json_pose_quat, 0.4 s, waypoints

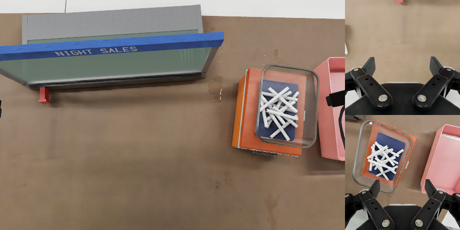R 569 -370 328, 5 7 -100, 22 -97 -6, 87. L 528 402 345, -9 1 -100, 1 -100 -1, 87. Camera 446 18 877, 15 -2 -99, 0 -100 2
{"right": {"position": [0.569, -0.370, 0.328], "rotation": [0.035, -0.993, -0.110, -0.028], "gripper": 0.087}, "left": {"position": [0.528, 0.402, 0.345], "rotation": [0.003, -0.999, -0.004, 0.046], "gripper": 0.087}}

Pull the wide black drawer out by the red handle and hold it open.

{"right": {"position": [0.570, -0.365, 0.317], "rotation": [0.068, -0.981, -0.177, -0.038], "gripper": 0.067}, "left": {"position": [0.541, 0.403, 0.308], "rotation": [0.003, -1.000, -0.009, 0.009], "gripper": 0.078}}
